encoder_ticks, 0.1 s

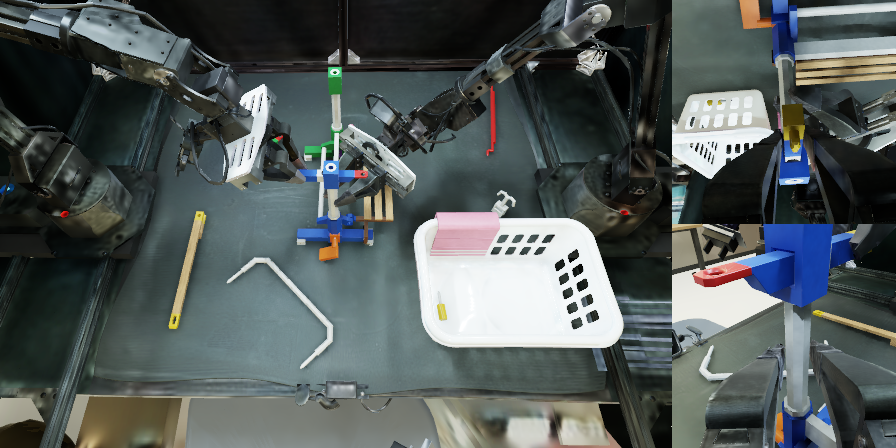R joints -20 26 32 -66 -76 29, -43 14 137, -69 72 -1, 72 69 -1, 15. L joints -7 -10 24 4 46 171, -44 63 202, -2 -49 -87, 100 -3 -1, 11. Camera -399 -5 674, 50 2 -87, 1 -100 -2
1825,2343,2413,1292,1189,2377,15,1966,1936,2323,2092,2576,3996,11

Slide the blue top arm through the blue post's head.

1826,2343,2413,1292,1189,2377,0,1969,1949,2308,2091,2576,3999,0
